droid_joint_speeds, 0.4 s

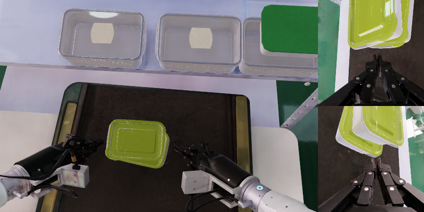R joints 52 -62 -52 61 -72 -25 -43, 504 -7 120, 51 65 -56, 72 3 69, 0. L joints -44 48 29 -50 60 45 65, 498 210 120, 61 -55 -57, -70 -3 -72, 0. Camera 228 20 1060, 38 4 -92, 10 -100 0

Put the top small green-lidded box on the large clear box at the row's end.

[0.05, -0.16, -0.04, -0.08, -0.04, 0.01, 0.03, 1.00, 0.05, 0.02, 0.12, -0.30, 0.14, -0.25, -0.27, 1.00]
